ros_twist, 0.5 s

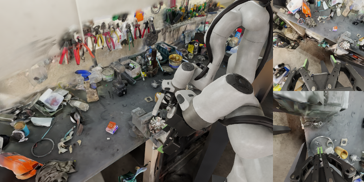R 377 -141 77, 23 -1 -97, 82 -53 21, 5. L 346 356 397, 48 -2 -88, -2 -100 2, 88. Camera 324 808 997, 20 -74 -64, -96 -27 1

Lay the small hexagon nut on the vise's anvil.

right_twist: {linear: {x: 0.120, y: 0.078, z: 0.091}, angular: {x: -0.05, y: 0.17, z: 0.53}}
right_gripper: {position: 0.000}
left_twist: {linear: {x: 0.000, y: 0.000, z: 0.000}, angular: {x: 0.00, y: 0.00, z: 0.00}}
left_gripper: {position: 0.088}
